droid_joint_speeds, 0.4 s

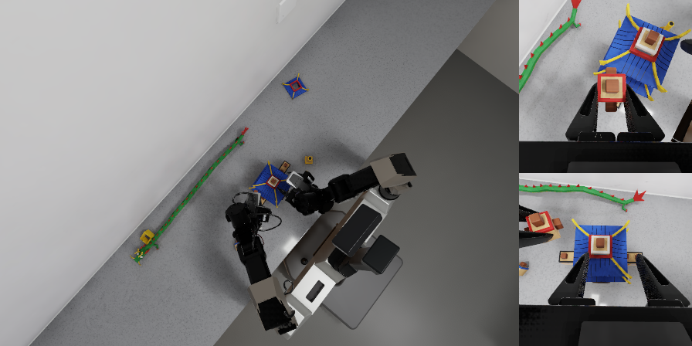R joints 59 109 -85 23 -46 35, 329 -31 229, 77 9 -63, 11 -99 -1, 64. L joints -28 104 -82 21 -22 24, 373 85 206, 38 -62 -69, -85 -52 -1, 31. Camera 294 142 1303, 11 -12 -99, -75 -67 0

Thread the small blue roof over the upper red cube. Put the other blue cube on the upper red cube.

[-0.14, -0.21, 0.48, -0.36, 0.03, -0.08, 0.35, -0.20, 0.59, -1.49, 1.08, -0.39, 0.49, 1.00]
